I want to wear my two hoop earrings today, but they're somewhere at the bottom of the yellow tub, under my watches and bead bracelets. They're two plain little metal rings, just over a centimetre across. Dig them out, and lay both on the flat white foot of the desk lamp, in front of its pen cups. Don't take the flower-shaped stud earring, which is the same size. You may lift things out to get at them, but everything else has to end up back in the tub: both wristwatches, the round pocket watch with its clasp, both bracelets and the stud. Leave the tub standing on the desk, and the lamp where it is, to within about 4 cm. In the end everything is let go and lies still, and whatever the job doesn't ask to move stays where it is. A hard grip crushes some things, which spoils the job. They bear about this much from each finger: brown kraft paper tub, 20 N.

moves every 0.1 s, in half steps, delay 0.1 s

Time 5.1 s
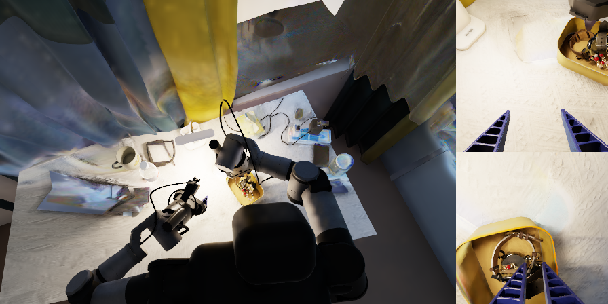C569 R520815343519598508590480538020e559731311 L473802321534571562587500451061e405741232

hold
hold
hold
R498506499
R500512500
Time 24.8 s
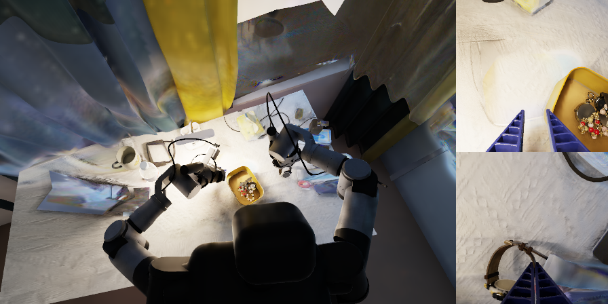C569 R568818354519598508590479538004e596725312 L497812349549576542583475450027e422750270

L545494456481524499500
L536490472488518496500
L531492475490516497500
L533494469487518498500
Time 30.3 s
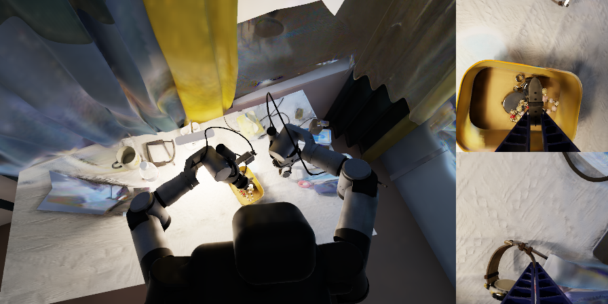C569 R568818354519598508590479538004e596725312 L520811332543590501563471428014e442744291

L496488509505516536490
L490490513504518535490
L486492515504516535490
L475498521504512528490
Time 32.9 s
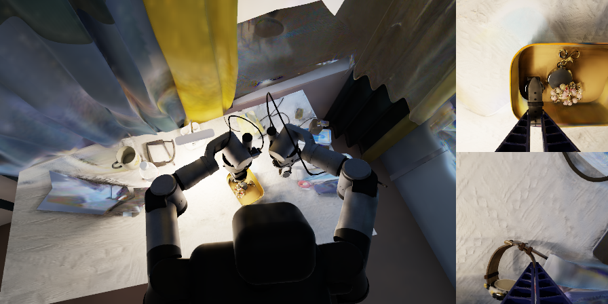C569 R568818354519598508590479538004e596725312 L508812340506600500555496417014e456733301

L499510502
L500510500
L500508500
L500510500
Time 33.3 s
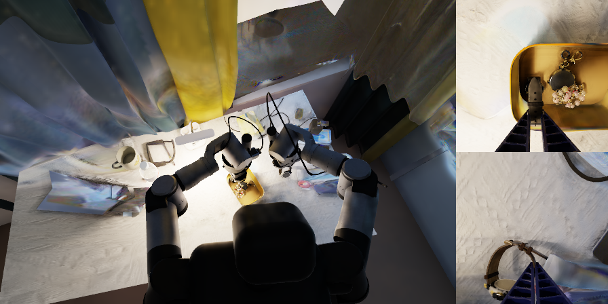C569 R568818354519598508590479538004e596725312 L508814340506600500555496417014e457734301

L500500500
L500500500
hold
hold
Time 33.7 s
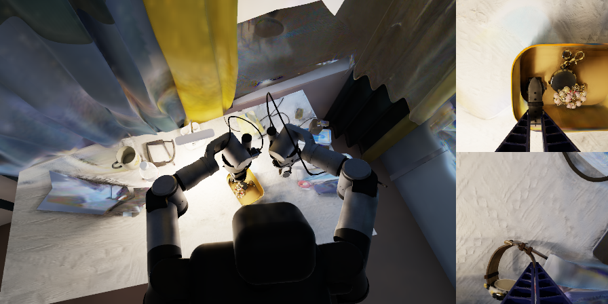C569 R568818354519598508590479538004e596725312 L507814341506600500555497417014e457734301

L501500498500500500514
L501500498500500500512
L501500498500500500508
hold
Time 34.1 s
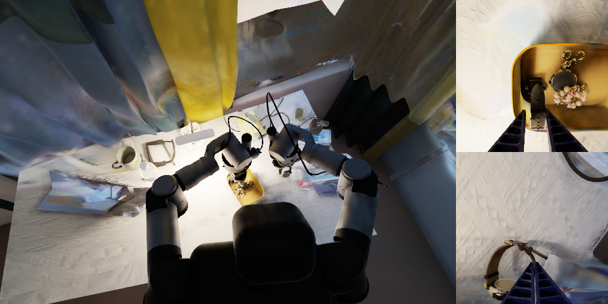C569 R568818354519598508590479538004e596725312 L507814341506600500555497417025e457734301

hold
hold
L503484500
L506466499
L534470498510500493500
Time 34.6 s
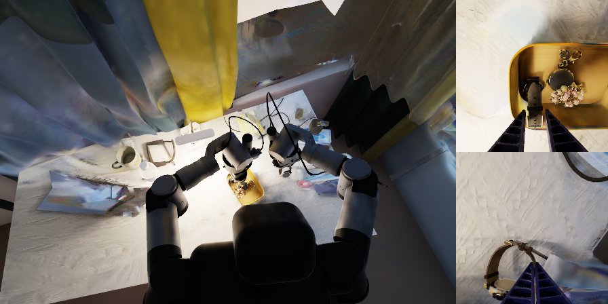C569 R568818354519598508590479538004e596725312 L508812340506600499555496417025e457734301

L558484493520500487500
L540494490514502491500
L536502492513502492494
L546508495517500490494
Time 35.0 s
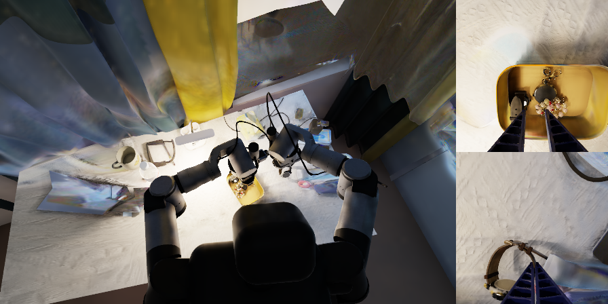C569 R568818354519598508590479538004e596725312 L517809339513598512556502417022e455735300

L552508486514502491500
L526518492506502495500
L507528498
L496530502
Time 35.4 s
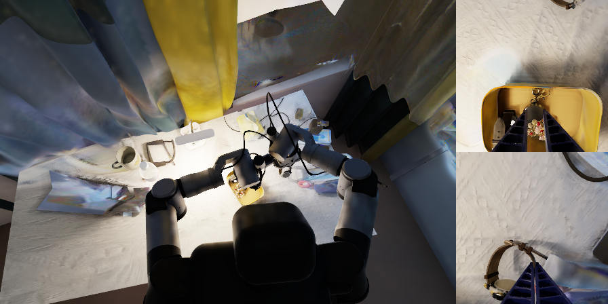C569 R568818354519598508590479538004e596725312 L524812337518597517555505417019e456738299

L502524501
L500518503
L499514502
L499512502
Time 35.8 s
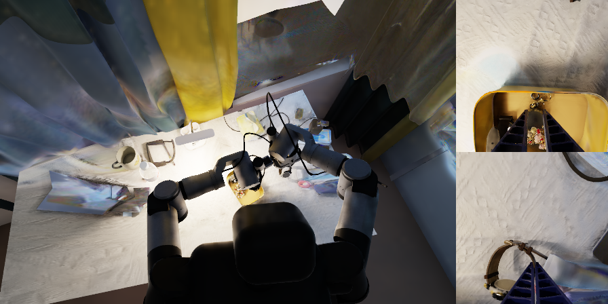C569 R568818354519598508590479538004e596725312 L524817337518597517555504417019e457740298

L500512500
L500512503
L499510502
L499508502
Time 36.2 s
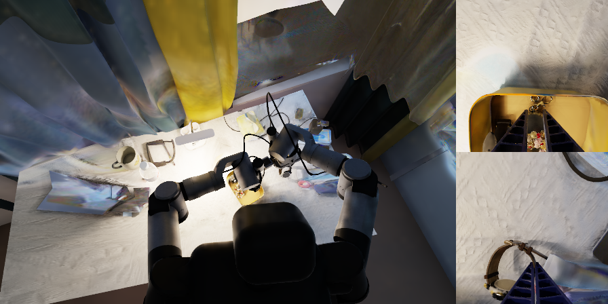C569 R568818354519598508590479538004e596725312 L525819337518597517555504417019e457741297

L499506502
hold
hold
hold
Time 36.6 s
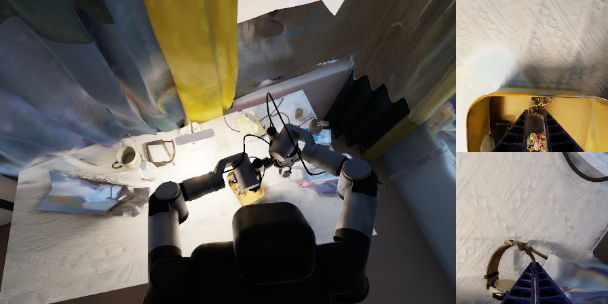C569 R568818354519598508590479538004e596725312 L524820337518597517555505417019e457741297

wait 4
L502504501
L502508501
L499510502
L499506502
L499506502502500501500
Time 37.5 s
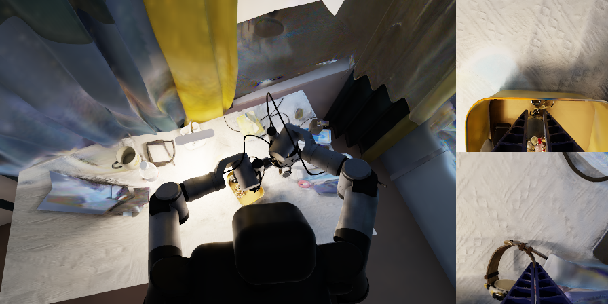C569 R568818354519598508590479538004e596725312 L524822338518597517555505417019e458742297

L500508500
L500512500
L500508500
L502506501
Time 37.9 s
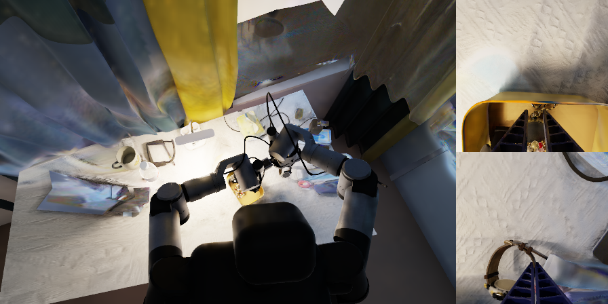C569 R568818354519598508590479538004e596725312 L525823338517597518555506417019e458743297

L503508502
L500510503
L499506502
L502506501e504492505
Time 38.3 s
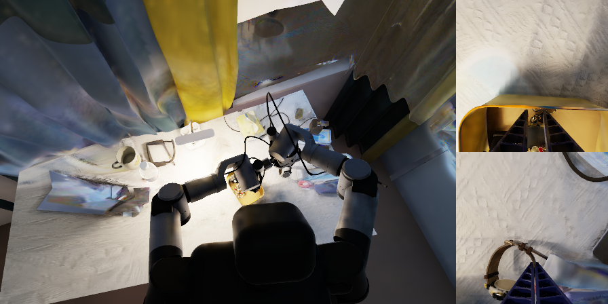C569 R568818354519598508590479538004e596725312 L525825338517597518555506417019e459743296

L503508502e505492506
L499508504
L500506500
L501504498
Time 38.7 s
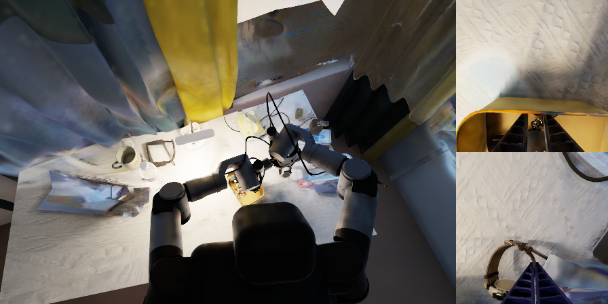C569 R568818354519598508590479538004e596725312 L525826339517597518555506417019e460742297

L500504500
L500504500
L500506500
L500500500
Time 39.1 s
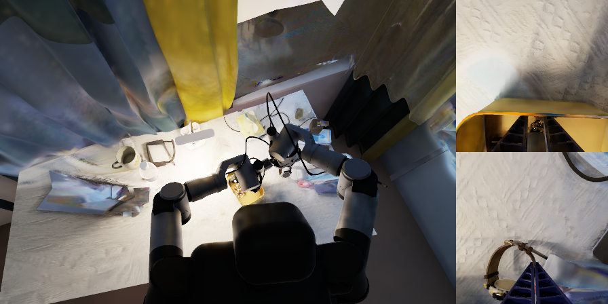C569 R568818354519598508590479538004e596725312 L525827339517597518555506417019e460742297

hold
hold
L498498499
L498496499
L496496499
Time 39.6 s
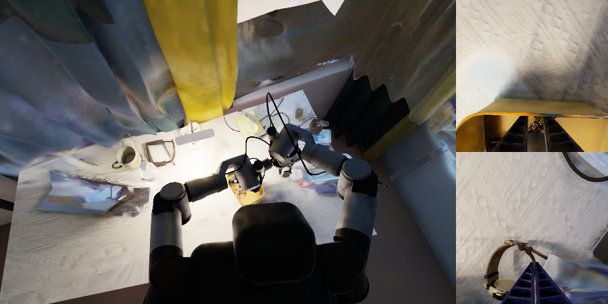C569 R568818354519598508590479538004e596725312 L525827339517597518555506416019e460742297

L496498499500500500481
L497498500500500500481
L497500500500500500490
L497500500500498500490
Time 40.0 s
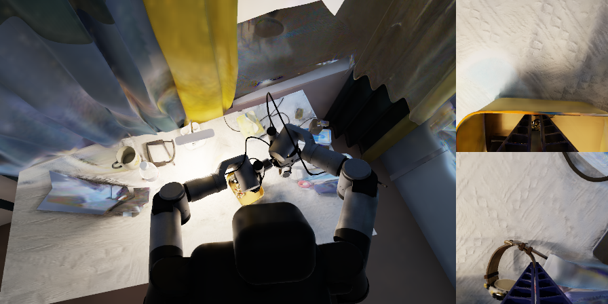C569 R568818354519598508590479538004e596725312 L525827339518597518554506416011e460742297

L500500500500500500490
L497486498
L495472496
L497452498
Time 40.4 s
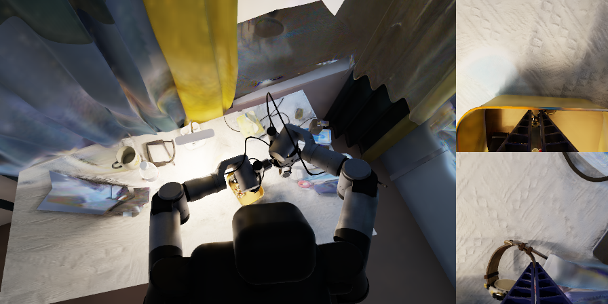C569 R568818354519598508590479538004e596725312 L524825338517597518554506416011e458742297

L500440497
L502424501
L502414501
L503446502
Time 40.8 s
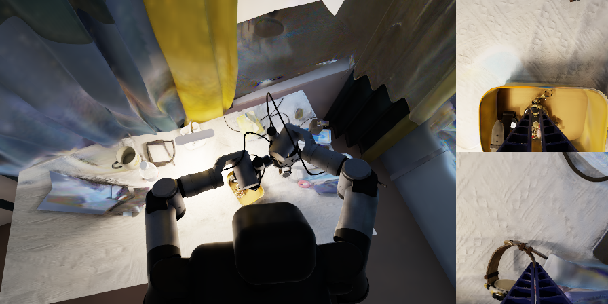C569 R568818354519598508590479538004e596725312 L524812337517597518555505416011e455737299

L503482502
hold
hold
R500482500 L482504517506490495490
R500462500 L463508533516480489490
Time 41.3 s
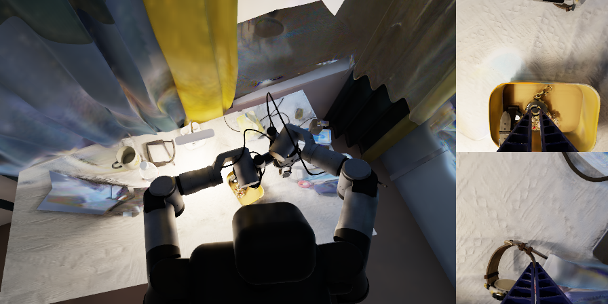C569 R568818354519598508590479538004e596725312 L523808338518596519556506417011e453735300

R488442496 L451512539518476486490
R474434488 L458512533519478484490
R478456493500498503497 L472508521512486491490
R466482485499496504497 L476508515509488492490
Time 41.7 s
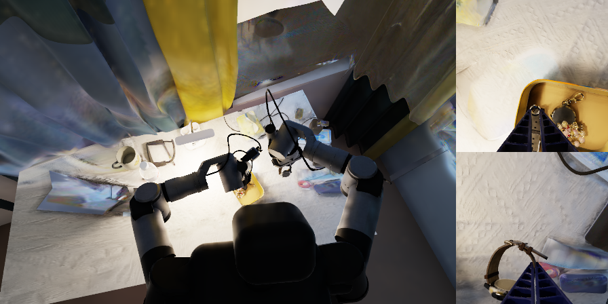C569 R565808352519598508590480538004e597720312 L515810346522591534569511428011e443738295

R452496467496496505497 L474506528513484490490
R437496461498496506497 L463512527513484490490
R439496465498496506497 L468508526513484490490
R437496464498496506497 L467508525513484490490
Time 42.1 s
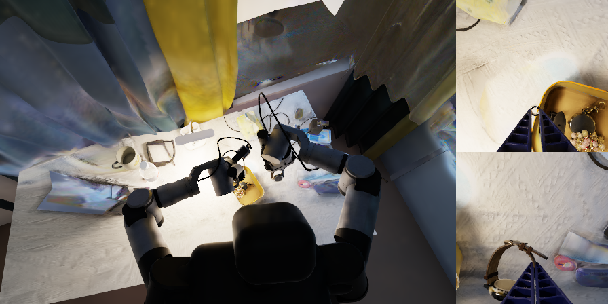C569 R556807346516599506590483540004e595721313 L509811351524586545577511437011e437741291

R439496462498496506497 L471508526513484490490
R439496462498496506497 L465510527513482490490
R439496462498496506497 L467508528514484488490
R440496463498496506497 L465510527513484490490
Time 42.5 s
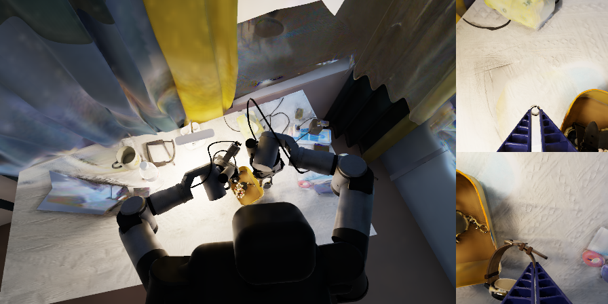C569 R543807338511599505590488542004e590722314 L502813357524579556585511448011e432745285

R442502464498496506497 L461510529514482488490
R440508463498496506497 L458510533517480488490
R453508473498496506497 L463512523512484491490e497528468
R476530485 L464512525513482490490
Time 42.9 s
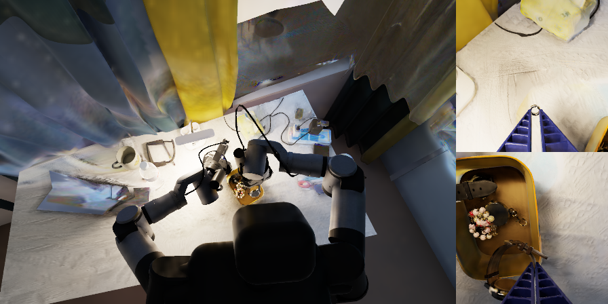C569 R531808330507600503589492545004e584725314 L494814364523570568591509461011e429749278

R492554494 L457510538518476486490
R499558494 L449518539518474486490
R501548498 L450518537519476484490
R503532500 L447518538511482488495
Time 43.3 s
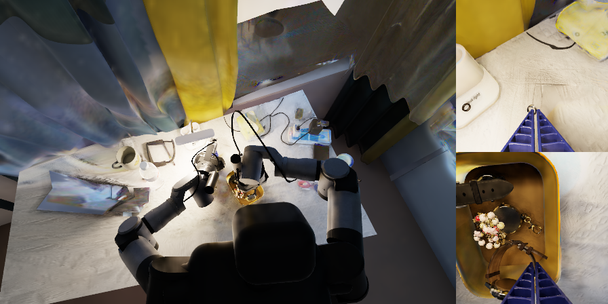C569 R529817329506600503589493545004e582729313 L485816372517558580597503477003e430756271

R503522500 L443520540505488494500
R502512501 L462510531505494496500
R500500500 L500500500500500500500
R500500500 L500500500500500500500
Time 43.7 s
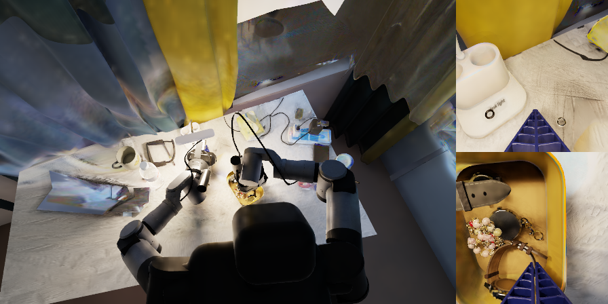C569 R529821329506600503589493545004e581731313 L477818378513554583599500484000e431758269

L495500506
L491502506
hold
hold
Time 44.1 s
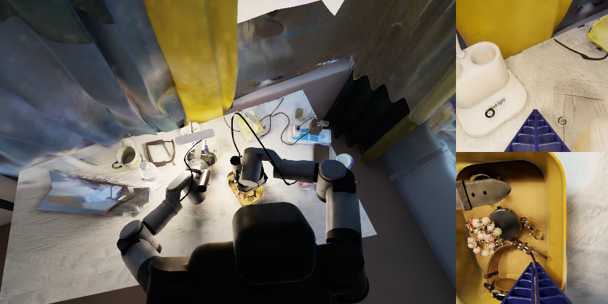C569 R529821328506600503589493545004e581732313 L476819378513554583599500484000e431757270

R500506500 L510504497492498501514
R500512500 L516510495480496503507
R503510500500500500514 L522508494478498503505
R503504500500500500511 L519508494479498502500
R500502500500500500507 L518512493478496503506
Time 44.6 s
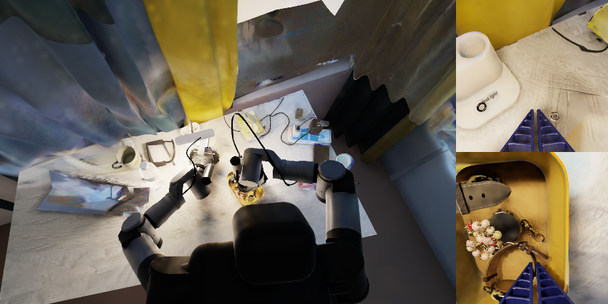C569 R528822329506600503589493545010e580732312 L479820377511564576599499487007e433755276

L518512493478496503505
R501482498 L520510493478496503507
R500464497 L516512492476496505505
R496440502 L519510494478496503507
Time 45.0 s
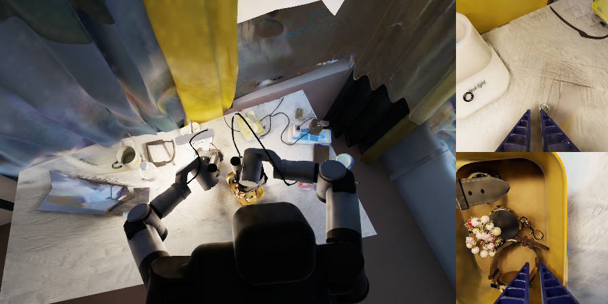C569 R529820328506600503589493545014e581731313 L483823375507577564600499490015e438751283

R499434502 L512508497483496502505
R499446504 L508508496488498503500
R512464504500500500536 L502504497493500502500
R522474504500500500537
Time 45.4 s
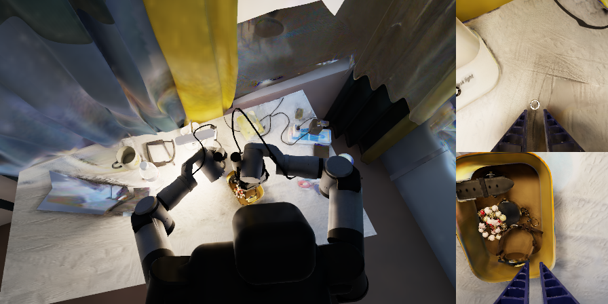C569 R529809328506600503589493545020e583726314 L485825375504583555600500492020e443749288

R526480505500500500523
R519484501500498500505
R516488502
R512490501
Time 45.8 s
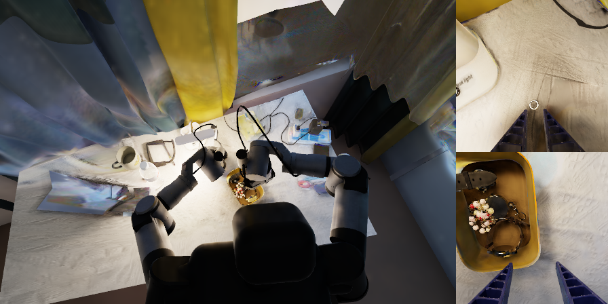C569 R534806329507600503589493545050e587724314 L485825374504584555600500492020e443749288

R509490502
R507492500
R509492502
R509492502e510482503
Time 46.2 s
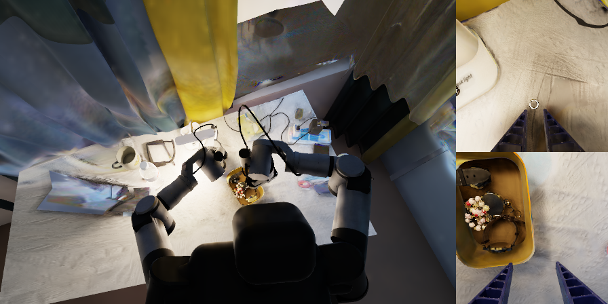C569 R536804329507600503589493545050e589723314 L485825374504584555600500492020e443749288

R507492500e510480503
R506494502
R503496500
hold
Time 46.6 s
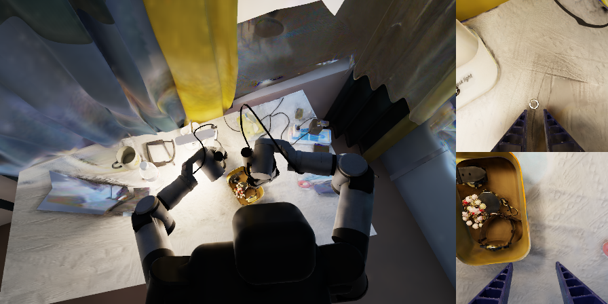C569 R537803329506600503589493545050e591720314 L485825374504584555600500492020e443749288

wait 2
L500504503
L501508506
L504508508
L504504505
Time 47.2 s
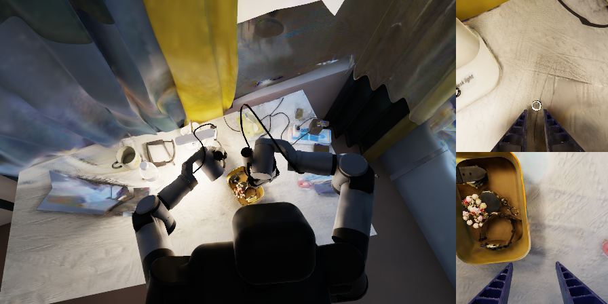C569 R537803329506600503589493545050e591720314 L485826375504584554600501492020e444749288

L504504505
L505508506
L505508506
L505506504
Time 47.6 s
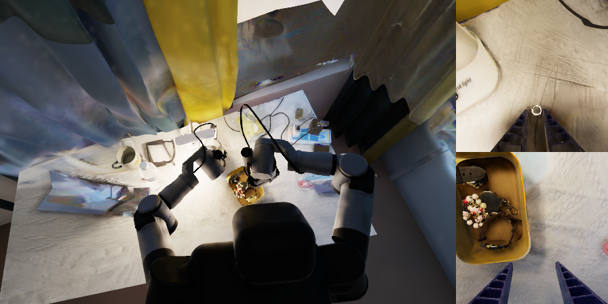C569 R537803329506600503589493545050e591720314 L485827376504584554600501492020e445749289

L506504502
L504504501
L504504501
L504504501
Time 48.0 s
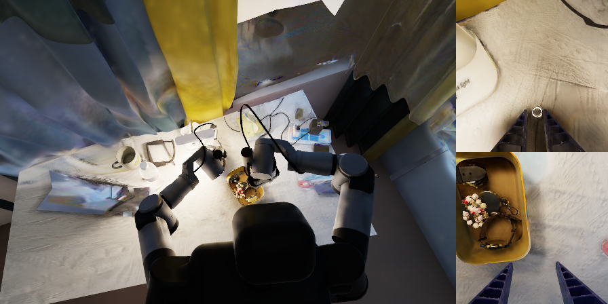C569 R537803329506600503589493545050e591720314 L485828377504584554600501492020e446749289

L506506499
L506506499
L506506499
L503506500
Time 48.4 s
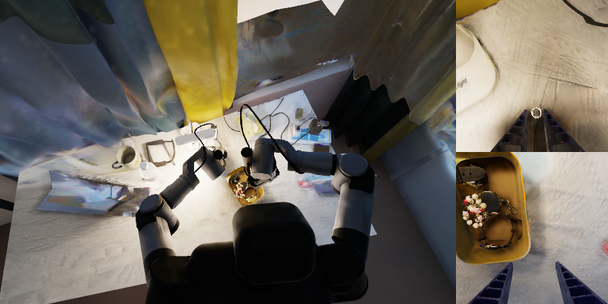C569 R537803329506600503589493545050e591720314 L485829377504584554600501492020e446749289

L503506500
L501508498
L502510497
L500500500
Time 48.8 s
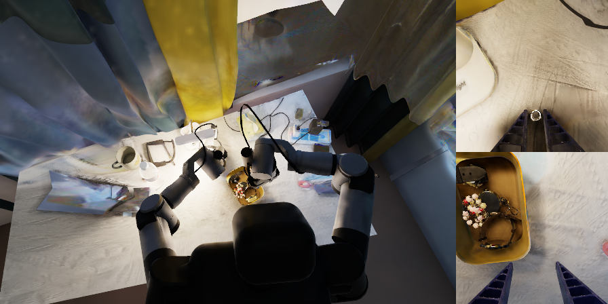C569 R537803329506600503589493545050e591720314 L485829377504583555600500492020e447749289

L500500500
hold
hold
L503502500501500498479
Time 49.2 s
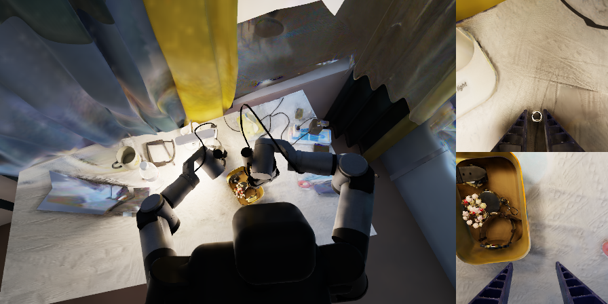C569 R537803329506600503589493545050e591720314 L485829378504584555600501492020e447749289

L503502500501500498479
L501502498500500500492
hold
hold
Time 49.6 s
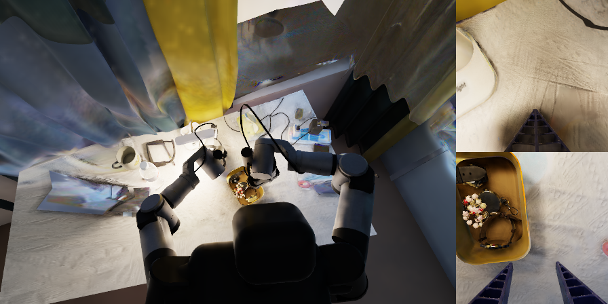C569 R537803329506600503589493545050e591720314 L485829378504583555600500492000e447749289

hold
L500492493
L500484487
L497468490
L496456492
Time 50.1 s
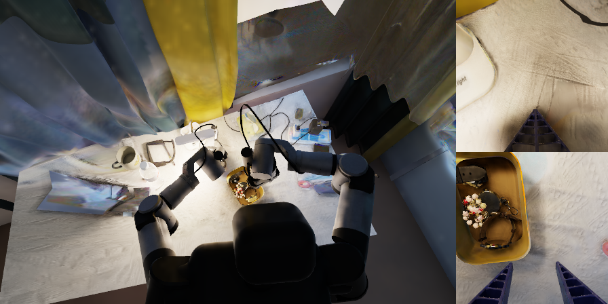C569 R537803329506600503589493545050e591720314 L485827375504584554600500492000e445749288

L500470497
L502488501
hold
L498496503
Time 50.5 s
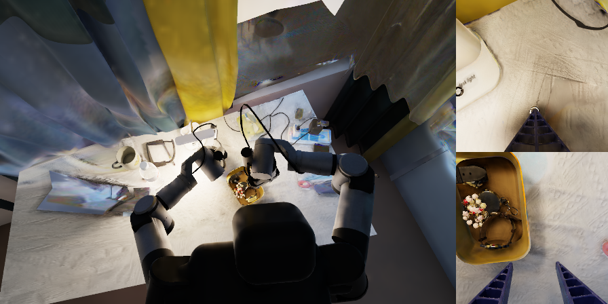C569 R537803329506600503589493545050e591720314 L485823375504584555600500492000e443749288

L498496503
L499496504
L500498503
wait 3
L499504502498494499514
L498508499496488499511
L500510497493488500507
L501508498494490501500
L500510497494488501511
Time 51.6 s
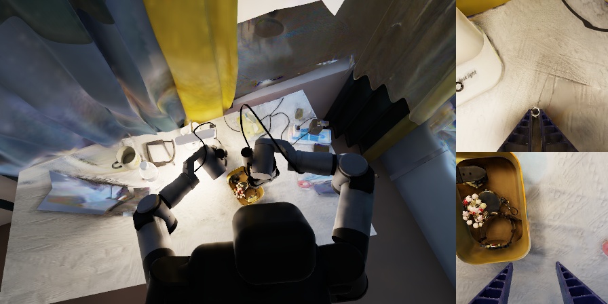C569 R537803329506600503589493545050e591720314 L485824374501585552600500499011e445749289

L502510497493488500511
L498510499493486500506
L498510499493488500500
L501510498497494500500
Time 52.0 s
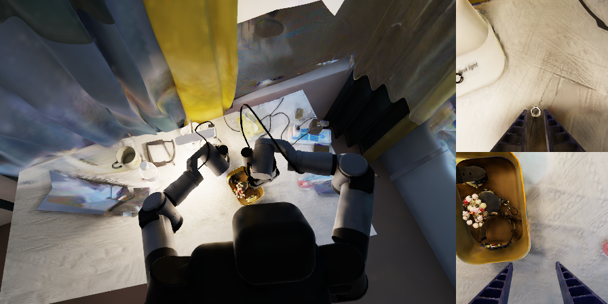C569 R537803329506600503589493545050e591720314 L485826374496588548600500508021e449748291

L501508498
L502510497
L502512497
L501510498
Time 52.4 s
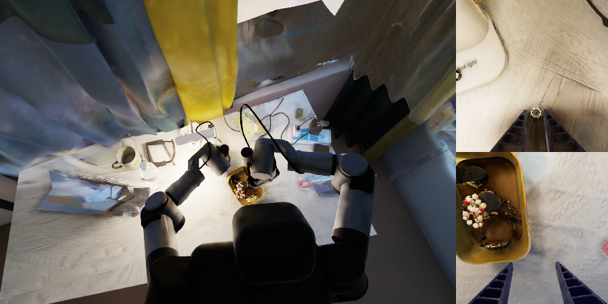C569 R537803329506600503589493545050e591720314 L484828374496588548600500510021e451748291

L501508498
L501506498
L502506497
L502506497
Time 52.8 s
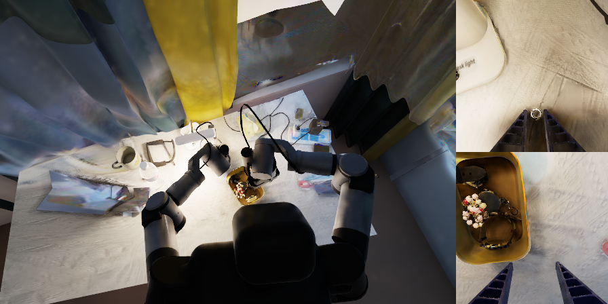C569 R537803329506600503589493545050e591720314 L484829374495588548599500510021e452749291

L502508497
L501508498
L502508497
L500500500
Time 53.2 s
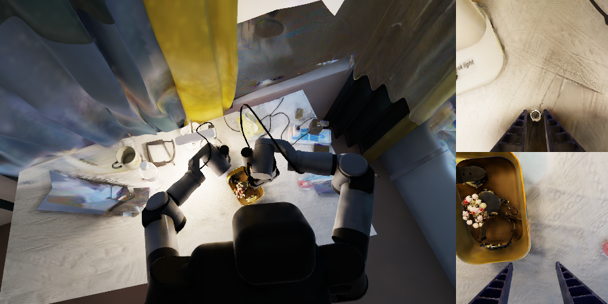C569 R537803329506600503589493545050e591720314 L485829375496588548600500510021e452749291

hold
hold
hold
hold
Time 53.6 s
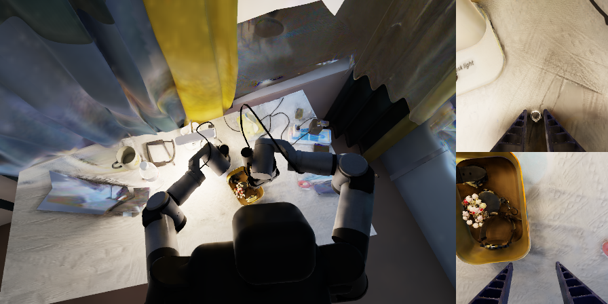C569 R537803329506600503589493545050e591720314 L484829375495588548600500510022e452749291

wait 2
L502500497
L503500492
L502502494
L497502498
L494500501
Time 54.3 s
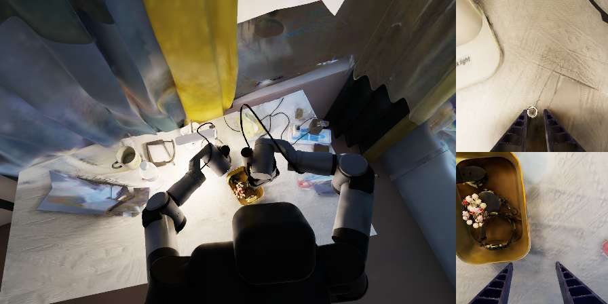C569 R537803329506600503589493545050e591720314 L486829374496588547600499510022e452749291

L494500501
L494500501
L494500501
hold
hold
